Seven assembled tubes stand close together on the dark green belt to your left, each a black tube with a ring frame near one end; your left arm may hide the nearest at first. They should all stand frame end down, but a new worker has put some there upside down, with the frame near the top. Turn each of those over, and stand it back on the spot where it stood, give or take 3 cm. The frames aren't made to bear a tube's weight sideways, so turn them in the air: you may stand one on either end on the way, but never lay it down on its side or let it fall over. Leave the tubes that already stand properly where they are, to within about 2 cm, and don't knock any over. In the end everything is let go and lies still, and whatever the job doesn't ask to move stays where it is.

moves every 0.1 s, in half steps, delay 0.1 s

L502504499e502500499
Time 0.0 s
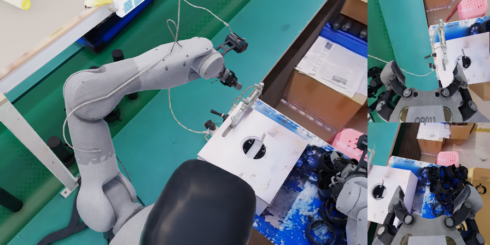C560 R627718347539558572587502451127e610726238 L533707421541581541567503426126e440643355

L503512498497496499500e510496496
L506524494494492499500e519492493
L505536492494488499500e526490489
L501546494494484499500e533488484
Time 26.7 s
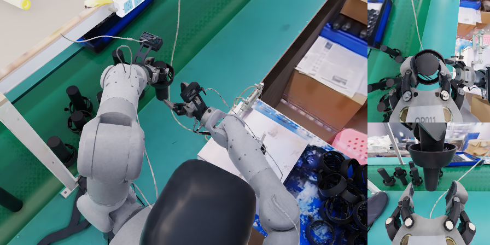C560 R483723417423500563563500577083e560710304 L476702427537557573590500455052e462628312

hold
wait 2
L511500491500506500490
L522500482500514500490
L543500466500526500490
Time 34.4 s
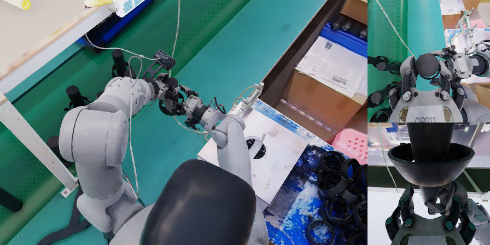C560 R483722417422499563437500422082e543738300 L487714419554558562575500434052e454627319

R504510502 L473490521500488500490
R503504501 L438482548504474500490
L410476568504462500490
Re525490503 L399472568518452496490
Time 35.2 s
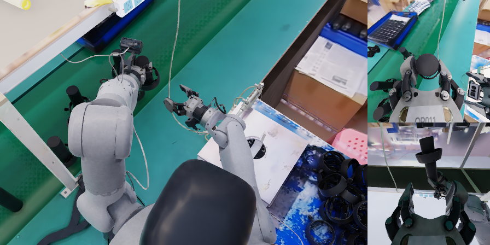C560 R483723417422501563437501422083e548735300 L457705439516535592598502482052e456628324

R500498500562500452500 L394494553521446496490
R502504499572500441500e545462507 L385494558513444499490
R502508499570500439500e540460508 L377498560503442501490
R502512499571500436500 L374498563500442500490
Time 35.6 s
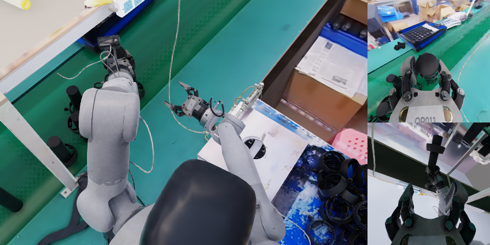C560 R483722417423498563445552434083e553731301 L433704449476523594597500524052e458632336

R504508500570500439500 L373496565501444502490
R506510499570500439500 L376510562499442503490
R506508499570500439500 L381522558498440501490
R506508499570500439500 L421574547486468490490
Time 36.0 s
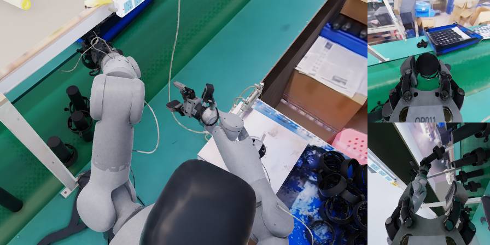C560 R482722418423499563479595477083e557725302 L406705460438524575577500564052e457641351

R506508499570498439500 L456616539479494478490
R508510497569498440500 L472640523475498475490
R508510497569500440500 L478640518476500477490
R505510497569500438500 L487630517477500479490
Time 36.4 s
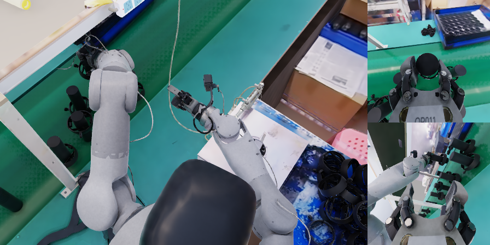C560 R482722418423498563522593530083e558719303 L397729467437544564571500570052e451653365

R508512497569500438500e510478501 L485616514480500479490
R510512496568498439500e507482500 L490586511489500490490
R510510496568498443500 L493564504
R511510498569500440500 L498542501
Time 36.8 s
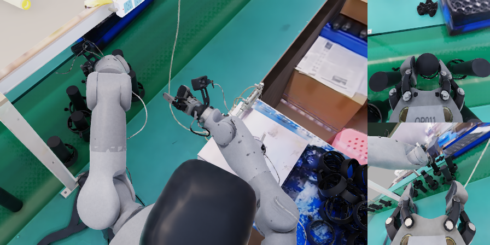C560 R482721418423498564556547569083e559714304 L395750469442557558571500570052e446664372

R508514497568500439500 L498528501
R505514497536498463500 L498510501
R509518499504500488500
R511514503
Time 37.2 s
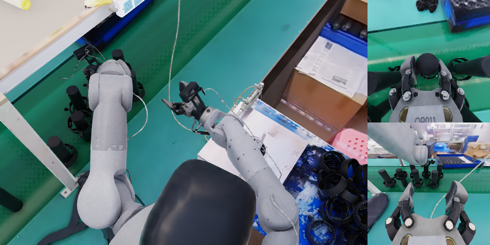C560 R482721417422498563563500578083e559710304 L395755469442558558571501570052e446667374

R510512501
R513512501
R513512501
R510508501
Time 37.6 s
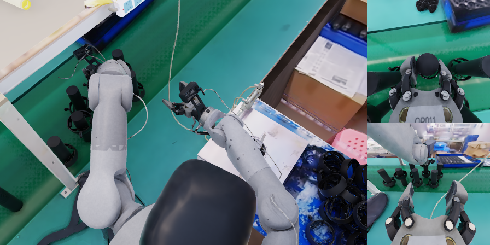C560 R482722417422499563563499578083e559709304 L395755469442557558571501570052e446667374

R507504500
R504504500
hold
hold
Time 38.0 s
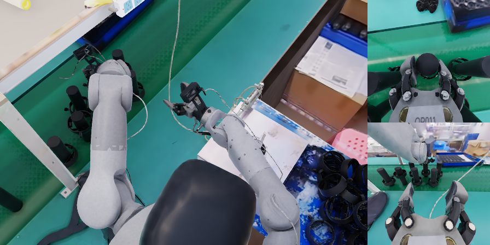C560 R483723417423500563563500577083e560709304 L394755469442557558571501570052e446667374

hold
hold
L500500500500500500527
L500500500500500500527
L500500500500500500522
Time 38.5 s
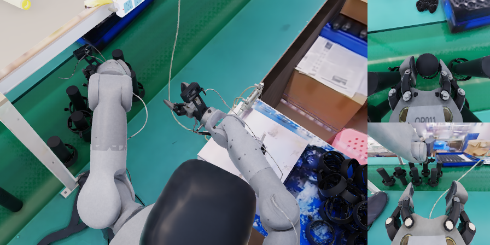C560 R483723417423500563563500577083e560709304 L394755469442557558571501570064e446667374

L500502500500500500505
hold
hold
L502486499
L502468496
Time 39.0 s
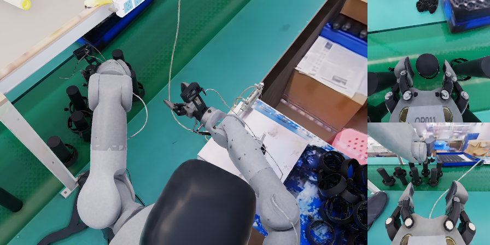C560 R483723417423500563563500577083e560709304 L395755469442557558571500570077e446666374

L504428491
L505398482
L500420436498504497500
L495458390493506493500
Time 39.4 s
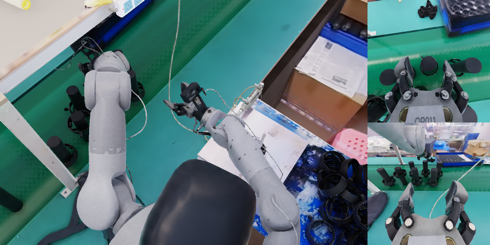C560 R483723417423500563563500577083e560709304 L396741466443558559572500569077e446657367

L486492360490504492506
L487500359491504494506
L487510355490504492506
L485508356490506492500
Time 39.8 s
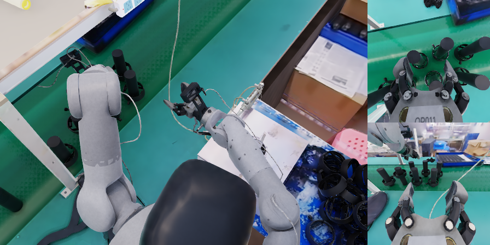C560 R483723417423500563563500577083e560709304 L394739440449564558575500566083e444641352

L486506365490504492500
L485506375491502494500
L490504412495502496500
L492502442496500498500
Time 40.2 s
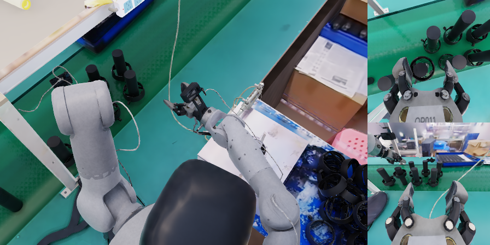C560 R483723417423500563563500577083e560709304 L392740415455570556578500562085e443632339

L496500474
L497500492
L499498498
hold
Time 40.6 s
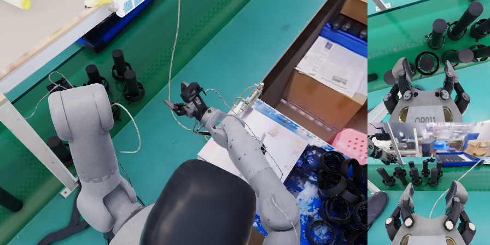C560 R483723417423500563563500577083e560709304 L392741410456571555578500562085e443631336

L499512498
L497526499
L496554498
L496572498
L497564495499500498495
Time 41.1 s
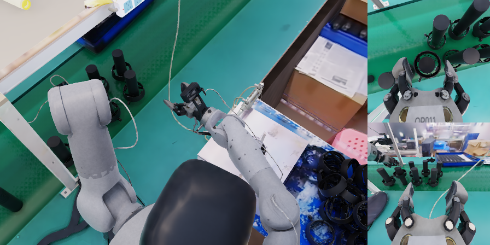C560 R483723417423500563563500577083e560709304 L391747410455570556578500562085e440634341

L498546497499500498495
L498520501
L500506500
L501500502500500500460
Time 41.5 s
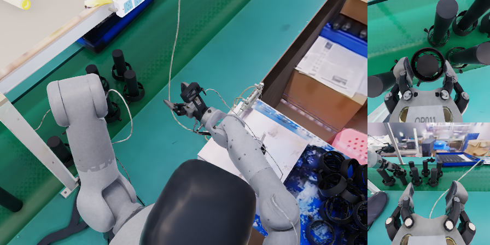C560 R483723417423500563563500577083e560709304 L391755410456571555578500562081e437638348

L500502500500500500460
L500502500500500500460
L500502500500500500460
L500502500500500500460
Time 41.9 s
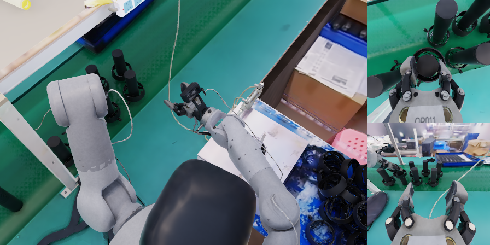C560 R483723417423500563563500577083e560709304 L391755410456571555578500562052e437638348

L500502500500500500460
L500486500
L500470500
L498426501
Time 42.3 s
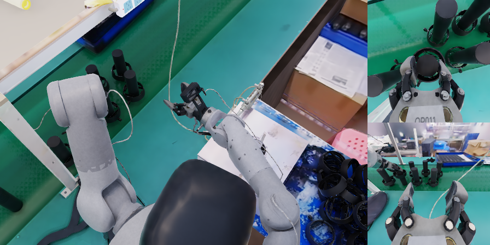C560 R483723417423500563563500577083e560709304 L391754410457572555578500562052e438637346

L497392502
L519374512504506502490
L545374515504512502490
L582396522504524502490
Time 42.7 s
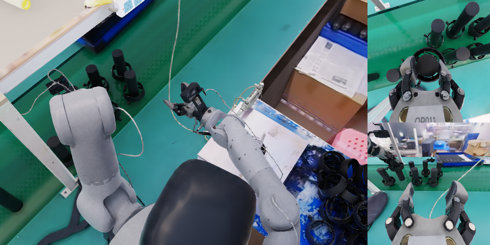C560 R483723417423500563563500577083e560709304 L394735410458572555580500560052e446629331

L610418528504536502490
L623434527503538501490
L623436527506536501490
L625440530504538502490
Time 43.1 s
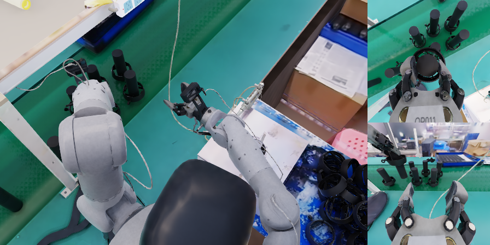C560 R483723417423500563563500577083e560709304 L416720414472572564592500540052e454626315

L627440529503538501490
L628444531504544500490
L628448531504550500490
L625456530503554501490
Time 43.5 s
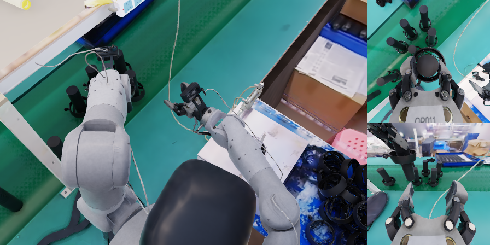C560 R483723417423500563563500577083e560709304 L442710420493572569599500511052e456627308

L625462530503560501490
L616470526502558499490
L606472526502552499490
L574480520502536499490
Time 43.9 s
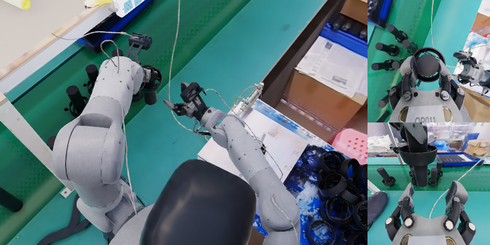C560 R483723417423500563563500577083e560709304 L467704425522572566595500469052e453626310

L549484514502522499490
L521492508503510501490
L508494505
L501496502e490500499
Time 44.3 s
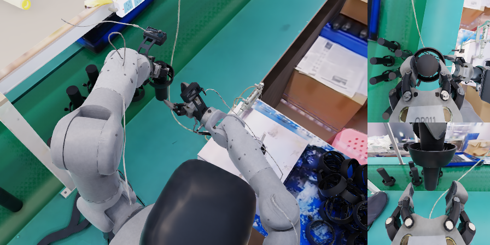C560 R483723417423500563563500577083e560709304 L476702427531571563590500456052e451626314

L500496500e490500499
L500494500
hold
hold
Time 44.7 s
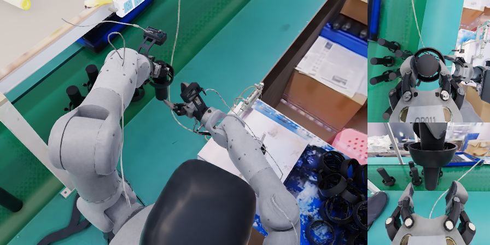C560 R483723417423500563563500577083e560709304 L476702427531571563590500456052e450626314

L510498494500506500490
L521500484500514500490
L542500469500526500490
L556500458499536498490
L549498465499530498490
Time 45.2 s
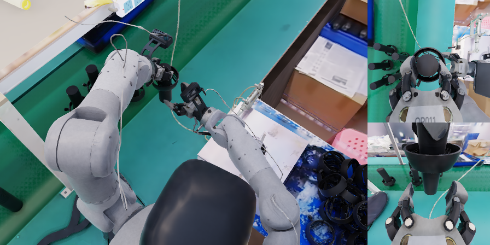C560 R483723417423500563563500577083e560709304 L482702422539571558582501443052e449626313

L530498476501518497490
L516500488502508499490
L507502496
R498500501500500500460 L502500499
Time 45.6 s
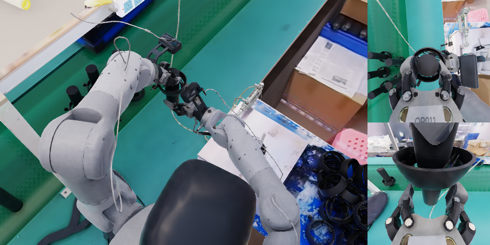C560 R483723417423500563563500577083e560709304 L487702418546571553575500434052e447626312

R498500501500500500460
R498500501500500500460
R497500499500498500460
R497500499500498500460
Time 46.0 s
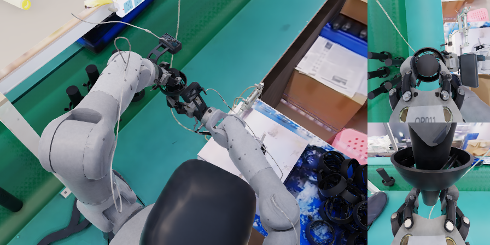C560 R484723418423500563563500577050e560709304 L488702418546571553575500434052e447626312

R497500499500500500460
R496500498500500500460
hold
L501498502500500500523
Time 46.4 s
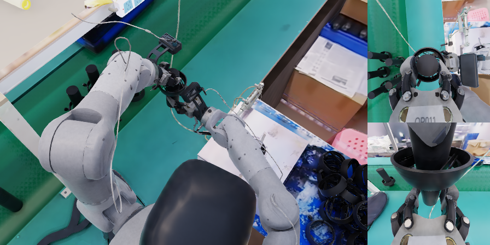C560 R483723418423500564564500577049e560709304 L487702418546571553575500434052e447626312

L501498502500500500523
L501498502500500500519
R504496502
R504496502 L497490495
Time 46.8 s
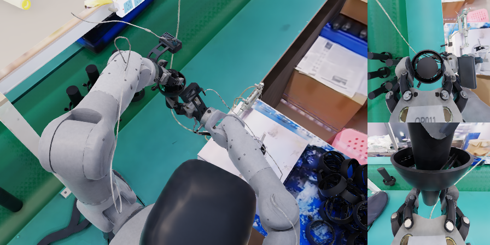C560 R483723417422500563563500578049e560709304 L488701418546570554575500434074e447626312

R504498502 L493476493
R502498503466500528490 L493466493
R502498503429500556490 L493466493
R500496500419500567490 L495478496
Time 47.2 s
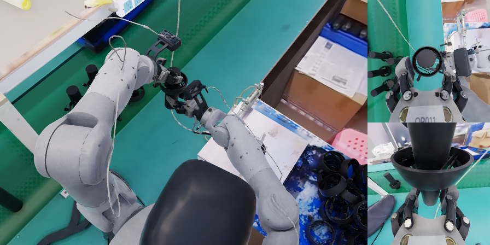C560 R483723417422501563561523576049e559711304 L487697417546571553575500434074e446626310

R503496501420502569490e499554494 L498492501
R504496500420502569490e496556493
R504492500420500572490
R502492499420500569490
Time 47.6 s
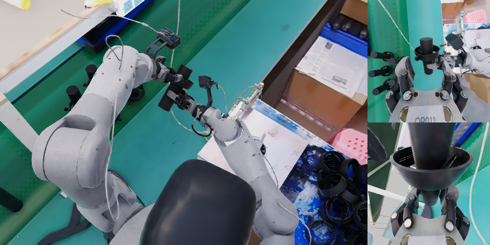C560 R483724418423502563534585540049e559720303 L487695417546571554575501434074e445626308

R500496500421500566490
R492494495422498568490
R493494497420500569490
R496494498420500569490 L498504501500496500500
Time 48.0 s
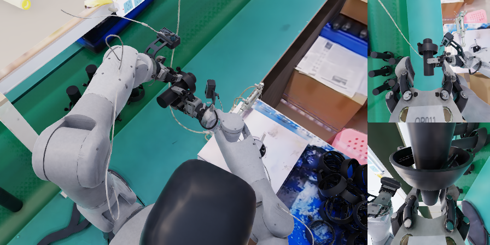C560 R484724418423502563487597481049e556726302 L487695417546571554575500434074e446626308

R495492496423500569490 L498508501500490500500
R493490497423500569490 L498520501500476500500
R495490496421500571490 L502528499500466500500
R495488496421500571490 L502534496499464503506
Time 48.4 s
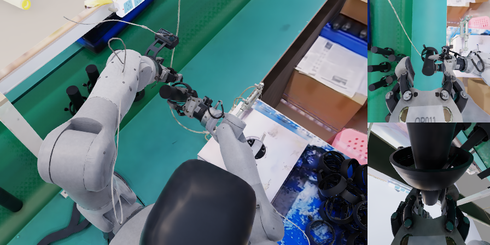C560 R484725418423502563447553434049e551733301 L486697418540570560584499445074e449626307

R496488498421500571490 L502534496499464503506
R496488498458500543490 L502526496499474503500
R499488498492500514490 L502520496499486503500
R500494500e517494501 L502510499498494501500e498500504
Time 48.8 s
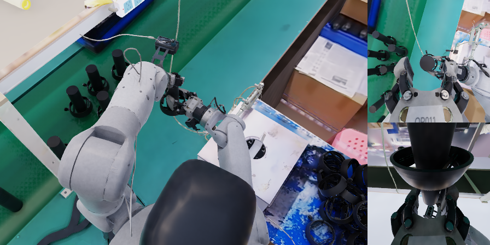C560 R483724417422501563437500422049e544737300 L486702418525570567594500465079e457627304

R499494498e517494501 L501504497e490498504
R500500500
hold
R496494498
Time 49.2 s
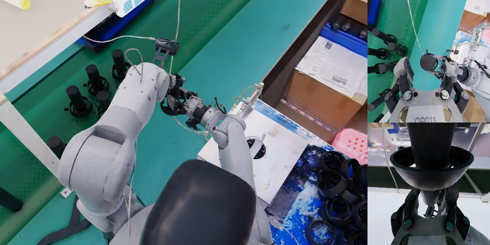C560 R483724417423501563437500423049e545737300 L486703417523571567594500467079e457627304

hold
hold
hold
hold
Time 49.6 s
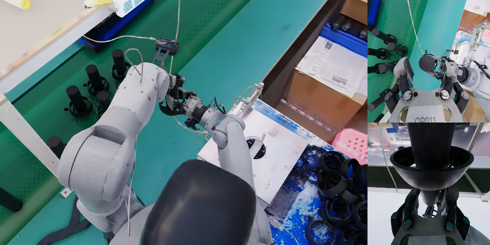C560 R483723417422500563437500422049e545737300 L486703417523571567594500467079e457627304

hold
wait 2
L499510503
L499520503
L497542502
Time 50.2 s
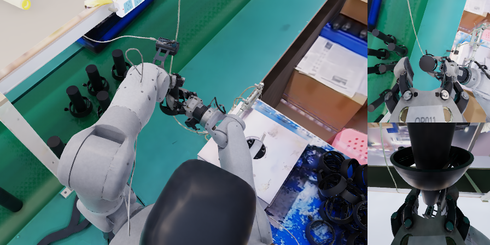C560 R483723417422500563437500422049e545737300 L486704418524570567594500467079e457627305

L498558504
L498552501
L497536499e498500523
L499518498e493498511
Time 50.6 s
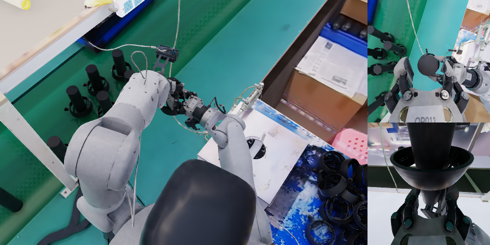C560 R483723417422500563437500422049e545737300 L485712419523571567594500467079e458627309

L499508498
L500504500500500500460
L500502500500500500460
L500502500500500500460
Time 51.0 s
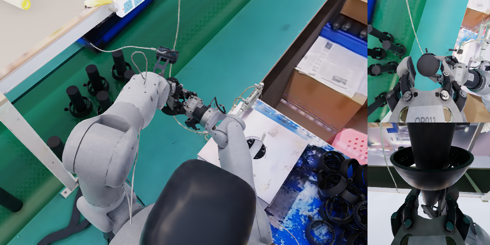C560 R483723417422500563437500422049e545737300 L485713419524571567594500467059e458627310

L498502501500500500460
L500502500500500500460
L500502500500500500460
R500500500500500500536
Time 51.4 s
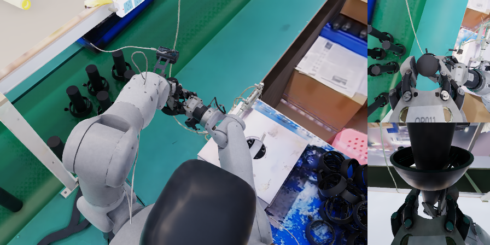C560 R483723417422500563437500422049e545737300 L486714419524571567594500467052e458627310

R500500500500500500536
R500502500500500500530
R500506500500500500510e510496501
R500506500e515492502 L486494511500496500490
